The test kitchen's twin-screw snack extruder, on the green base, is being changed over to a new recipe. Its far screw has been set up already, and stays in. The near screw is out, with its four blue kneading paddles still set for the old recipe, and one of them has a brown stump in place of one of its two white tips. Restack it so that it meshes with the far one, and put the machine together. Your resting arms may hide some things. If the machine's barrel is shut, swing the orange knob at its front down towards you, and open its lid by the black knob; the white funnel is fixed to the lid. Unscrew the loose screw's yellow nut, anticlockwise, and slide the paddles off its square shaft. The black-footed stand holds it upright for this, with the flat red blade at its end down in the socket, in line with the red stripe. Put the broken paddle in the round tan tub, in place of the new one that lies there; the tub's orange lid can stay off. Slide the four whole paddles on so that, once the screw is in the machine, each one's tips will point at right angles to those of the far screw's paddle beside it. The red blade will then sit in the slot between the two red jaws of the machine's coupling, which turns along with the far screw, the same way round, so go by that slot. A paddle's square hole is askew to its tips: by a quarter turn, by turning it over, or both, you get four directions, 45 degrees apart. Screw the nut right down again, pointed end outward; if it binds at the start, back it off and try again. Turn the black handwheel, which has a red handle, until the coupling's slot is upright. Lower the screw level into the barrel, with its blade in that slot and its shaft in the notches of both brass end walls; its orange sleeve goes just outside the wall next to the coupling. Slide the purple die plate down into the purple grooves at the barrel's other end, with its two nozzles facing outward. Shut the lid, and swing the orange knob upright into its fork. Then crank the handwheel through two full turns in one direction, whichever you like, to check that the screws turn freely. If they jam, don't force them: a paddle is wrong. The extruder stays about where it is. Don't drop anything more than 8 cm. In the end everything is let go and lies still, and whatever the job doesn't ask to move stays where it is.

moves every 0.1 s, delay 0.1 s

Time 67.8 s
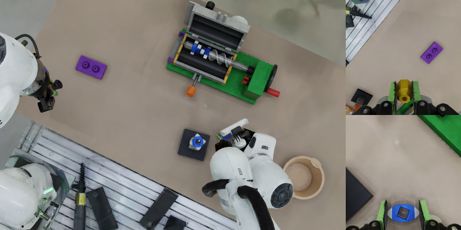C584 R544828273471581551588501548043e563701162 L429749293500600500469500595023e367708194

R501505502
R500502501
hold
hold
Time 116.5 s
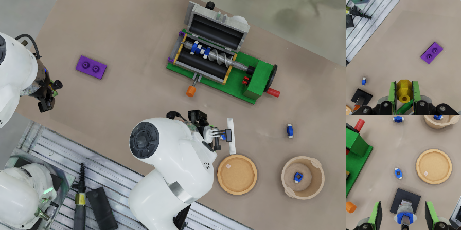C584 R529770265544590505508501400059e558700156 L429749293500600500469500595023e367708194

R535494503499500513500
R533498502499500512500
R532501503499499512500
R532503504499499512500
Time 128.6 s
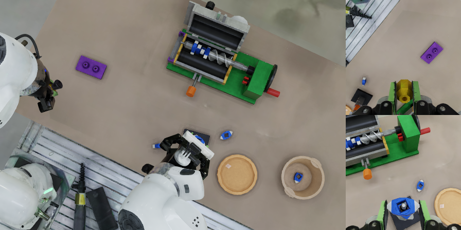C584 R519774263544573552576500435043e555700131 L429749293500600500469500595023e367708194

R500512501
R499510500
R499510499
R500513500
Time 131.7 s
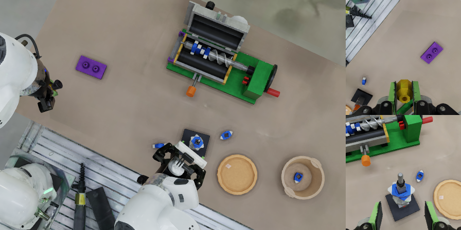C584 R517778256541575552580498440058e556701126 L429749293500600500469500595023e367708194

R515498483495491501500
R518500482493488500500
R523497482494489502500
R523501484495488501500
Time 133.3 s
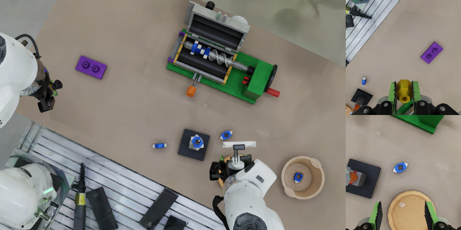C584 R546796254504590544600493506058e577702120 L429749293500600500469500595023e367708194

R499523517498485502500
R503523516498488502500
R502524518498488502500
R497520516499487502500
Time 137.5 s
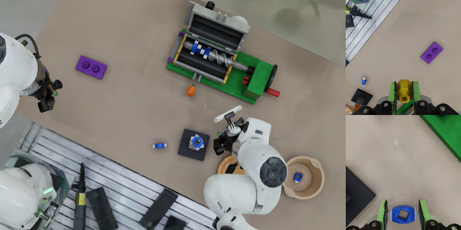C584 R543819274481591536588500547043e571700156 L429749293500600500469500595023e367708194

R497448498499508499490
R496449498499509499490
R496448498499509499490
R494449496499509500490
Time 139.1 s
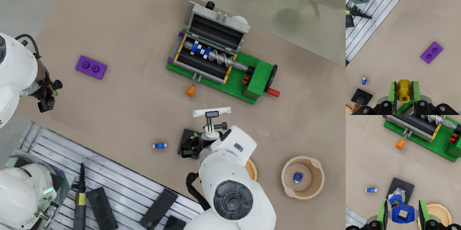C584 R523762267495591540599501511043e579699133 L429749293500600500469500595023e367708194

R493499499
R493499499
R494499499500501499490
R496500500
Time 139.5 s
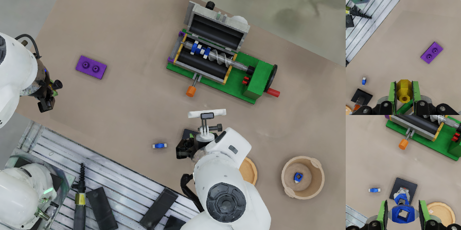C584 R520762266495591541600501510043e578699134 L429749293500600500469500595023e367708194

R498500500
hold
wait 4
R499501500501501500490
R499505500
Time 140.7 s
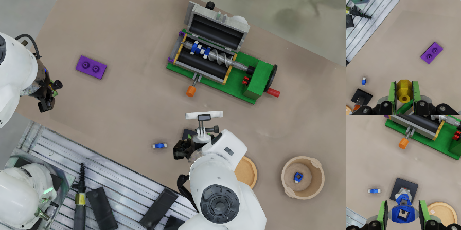C584 R519765266497591541600500508043e577699134 L429749293500600500469500595023e367708194

R500518501
R500518500
R500517500
R500511501
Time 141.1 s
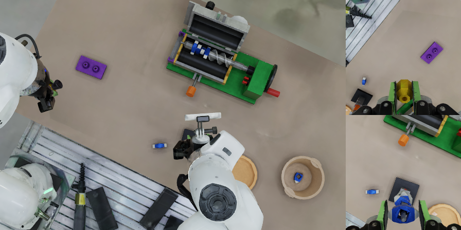C584 R519773266497591541600500508043e576699135 L429749293500600500469500595023e367708194

R500508501
R500508500
R500510500
R500509501
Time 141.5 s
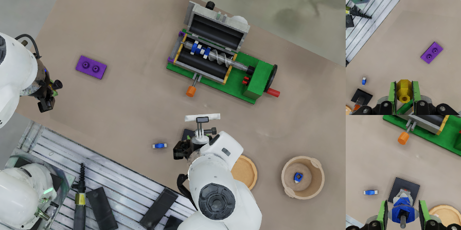C584 R519776266497591541600500508043e576699135 L429749293500600500469500595023e367708194

R500507501
R500507500
R500508500
R500505500
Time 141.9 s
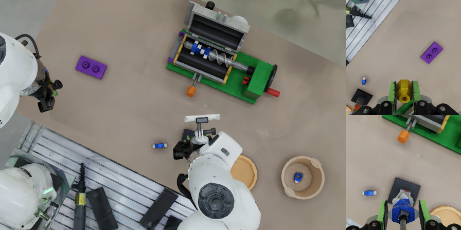C584 R519779266497591541600500508043e575699136 L429749293500600500469500595023e367708194

hold
hold
hold
hold
R500500500500500500516
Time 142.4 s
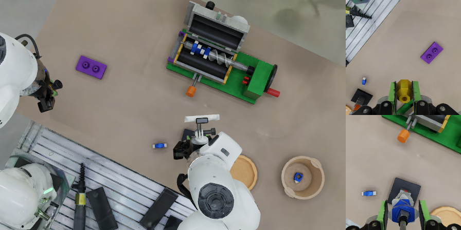C584 R519780266496591541600500508043e575699136 L429749293500600500469500595023e367708194

R500500500500500500516
R500499500500500500516
R500499500500500500510
R501485493
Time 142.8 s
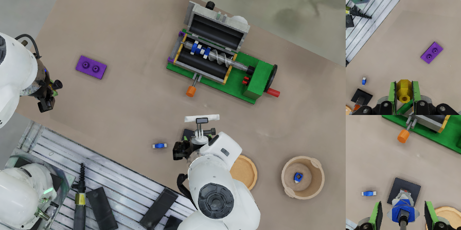C584 R519780266496591541600500508058e576699135 L429749293500600500469500595023e367708194

R501471486
R501472472502496498500
R499486465503491496500
R499498464504490495500
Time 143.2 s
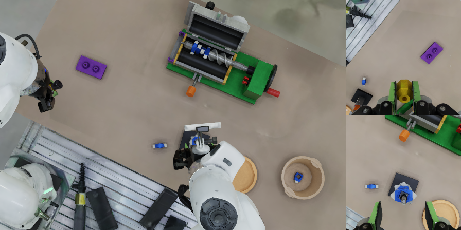C584 R519771259497590543599498512059e580700128 L429749293500600500469500595023e367708194

R495498467504490495500
R490500467504489495500
R486505465504489495500
R492503479503494497500
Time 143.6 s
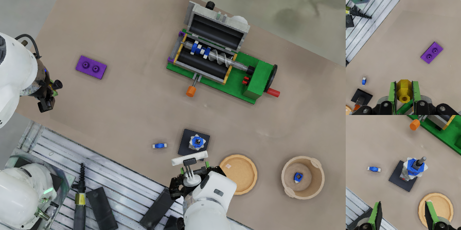C584 R516771245496588548596489527059e586704118 L429749293500600500469500595023e367708194

R488511491503494497500
R481521498503491495500
R473530495504489494500
R485517496503494497500
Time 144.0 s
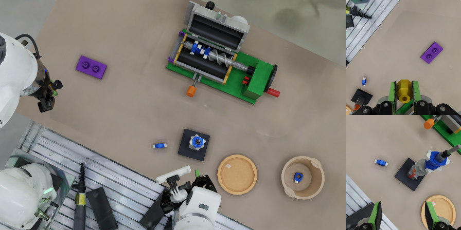C584 R509777240496586552591482538059e587704116 L429749293500600500469500595023e367708194

R490517503503494497500
R489523509503491495500
R483535511504490494500
R488523509503494496500
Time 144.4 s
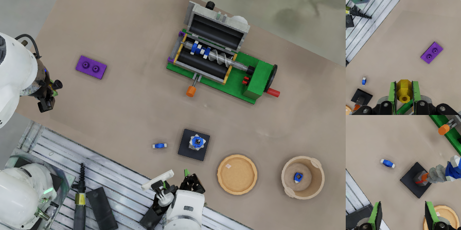C584 R504786241495583555584474547059e583702120 L429749293500600500469500595023e367708194

R491519509504494496500
R491523511504492494500
R488534514504490493500
R491524512503494496500
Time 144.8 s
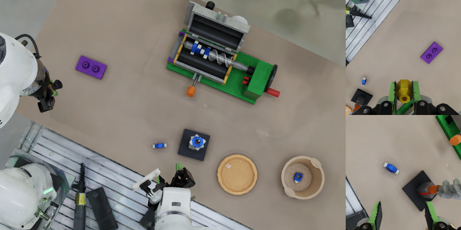C584 R500797244495581559576465555059e575700127 L429749293500600500469500595023e367708194

R492518512504494496500
R493523513504492494500
R490533515504491494500
R493524514503494496500
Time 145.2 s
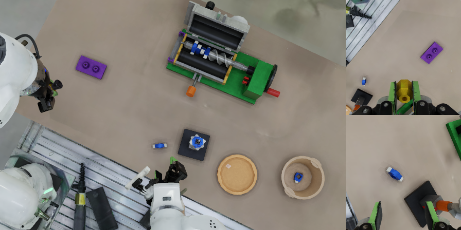C584 R496807249495578562566456561059e566698136 L429749293500600500469500595023e367708194

R494514511504496497500
R495513508503496496500
R496516509502496496500
R496513509501497497500
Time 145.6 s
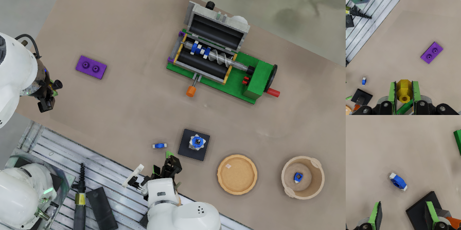C584 R494815252494576565559450564059e561699146 L429749293500600500469500595023e367708194

R497508507502497498500
R498508505502498499500
R498508505501498499500
R498506505501498498500
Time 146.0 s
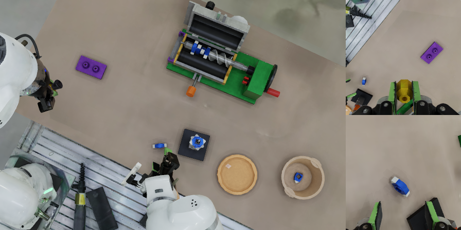C584 R494819255494575566555447565059e559699152 L429749293500600500469500595023e367708194

R497506504
R498506504501499499500
R498505504
R499502503502484486500
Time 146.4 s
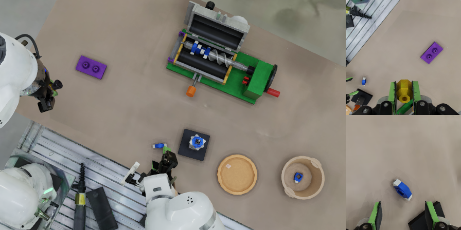C584 R493821256494575566552446566059e558700155 L429749293500600500469500595023e367708194

R500500502503469472500
R500500501503465467500
R500500502503465468500
R500500501503465468500
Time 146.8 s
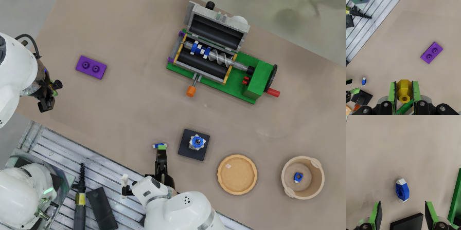C584 R493821256494574567496433574059e557700155 L429749293500600500469500595023e367708194

R501500502502464468500
R500500502502465468500
R500500502503465468500
R500501501503465468500
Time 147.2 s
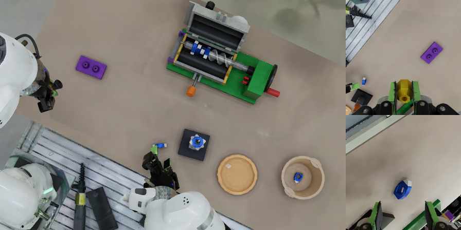C584 R493821256494574567431448551059e557700155 L429749293500600500469500595023e367708194

R500501501503465468500
R500500502502465468500
R500500501502464468500
R501500502501480482500
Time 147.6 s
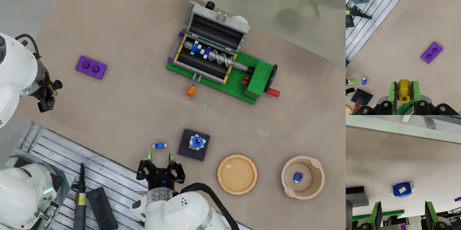C584 R492821256494574567401490502059e557700156 L429749293500600500469500595023e367708194

R501501501500496496500
R499500501
hold
hold
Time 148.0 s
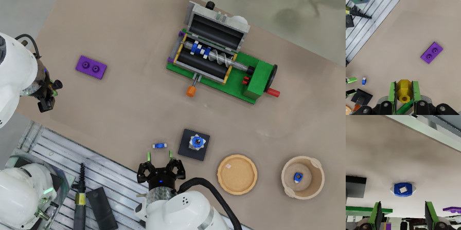C584 R493821256494574566400500491059e557700156 L429749293500600500469500595023e367708194

hold
hold
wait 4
R500507505
R499513510
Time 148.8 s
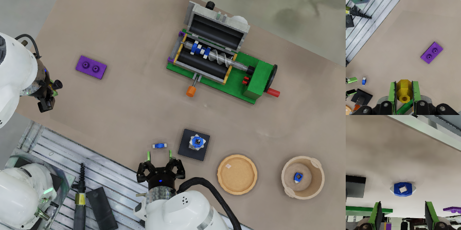C584 R493821256494574566400500491059e557700157 L429749293500600500469500595023e367708194

R499515513
R499511511
R500503505
R500503503
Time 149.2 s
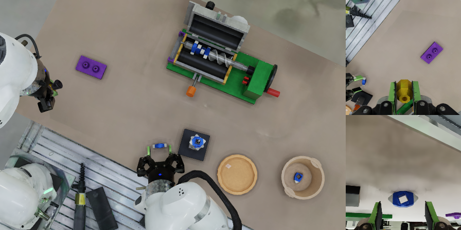C584 R492827260494575566400500491059e555702163 L429749293500600500469500595023e367708194

R500504504
R500506506
R500506506
R500505506
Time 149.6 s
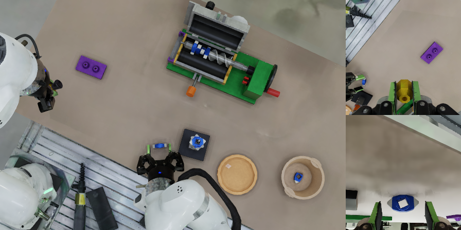C584 R492828262494575566400500491059e555703166 L429749293500600500469500595023e367708194

R500505505
R500503503500500500460
R500501501500500500460
R501499500500500500460
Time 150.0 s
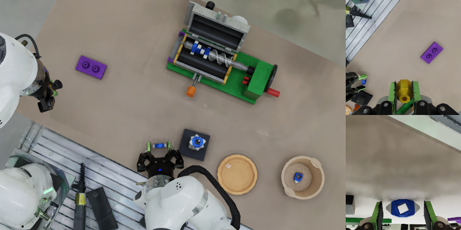C584 R492830263494575566400500491051e554704168 L429749293500600500469500595023e367708194

R501499500500500500460
R501499500500500500460
R501499500500500500460
R501487500500500500460
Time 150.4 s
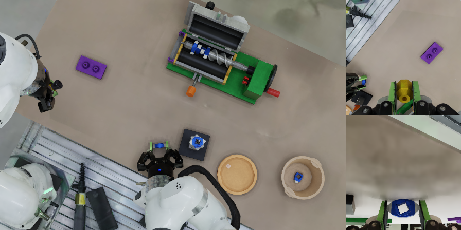C584 R492830263494575566400500491043e555704167 L429749293500600500469500595023e367708194

R501475500
R501458499499501506490
R502453497498502512490
R504448499496502516490
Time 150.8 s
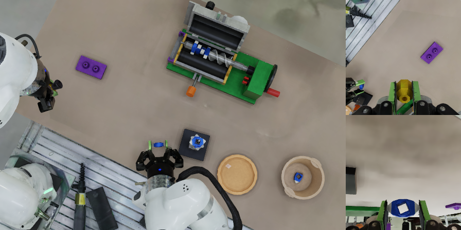C584 R491818264491575566400494493043e557701160 L429749293500600500469500595023e367708194

R505448498495503517490
R503455497495503515490
R504471497497502509490
R503475497496501508490
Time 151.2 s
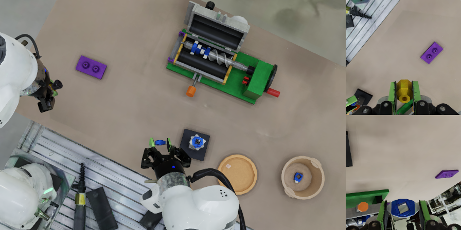C584 R493798264477574563404472498043e563698146 L429749293500600500469500595023e367708194

R503478499497501508490
R507464498495502512490
R511456496494503515490
R518449498492502517490
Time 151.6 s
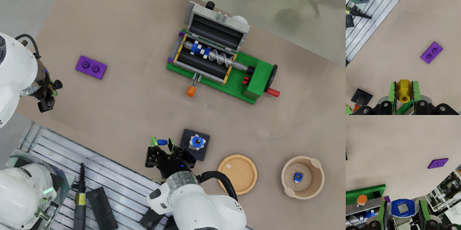C584 R495785264468573560409458503043e573699140 L429749293500600500469500595023e367708194

R522452496491502517490
R513475497486516522490
R502493499480529526490
R494505500479535525490
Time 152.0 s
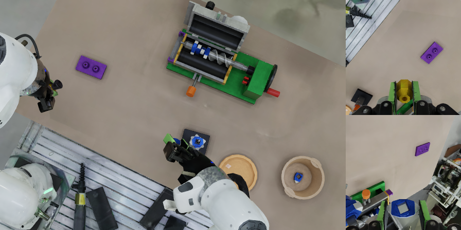C584 R502770263455571555429435527043e591702135 L429749293500600500469500595023e367708194

R497502502479535526490
R501497501479535526490
R499499499478535527490
R498500500479535526490
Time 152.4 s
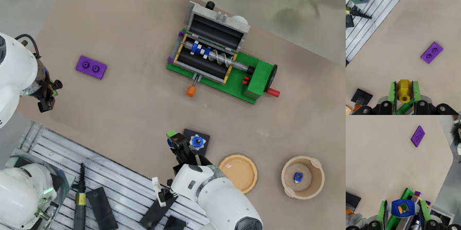C584 R501770263456571555485434574043e585700133 L429749293500600500469500595023e367708194

R498501500479535526490
R499501501479535527490
R499499501479535527490
R515488501484520521490
